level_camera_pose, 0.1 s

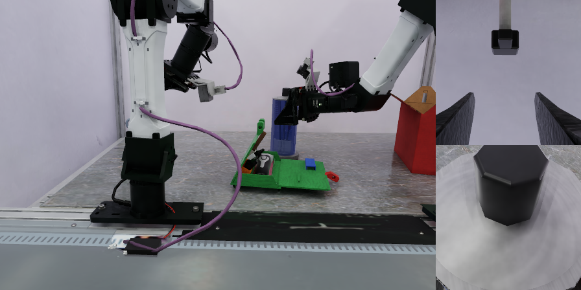R 199 179 961, -75 16 64, 65 0 76, 76. L -165 92 856, -49 86 13, -25 1 -97, 43. Camera 300, 0 26 96, 100 0 0
R550545490425516564565500576076 L459523464451586513475501403043

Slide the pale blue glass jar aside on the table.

R554542492428512568569499573034 L459523464451586513475501403044
